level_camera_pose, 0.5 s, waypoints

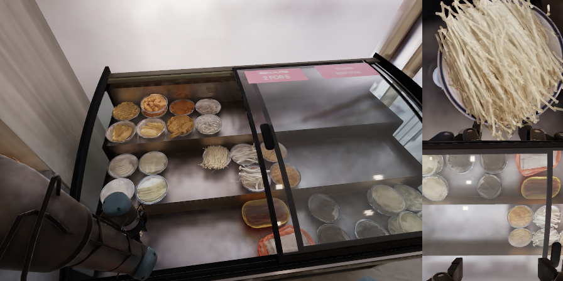R 492 307 298, -4 88 47, -99 1 -10, 87. L -290 895 279, 0 100 1, 18 -1 98, 46. Camera 923, 0 74 68, 100 0 0
R623577325496588547401501490087 L427724320500600501518499598046

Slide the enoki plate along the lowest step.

R623577325496588547401501490088 L424724321500600501518499598046
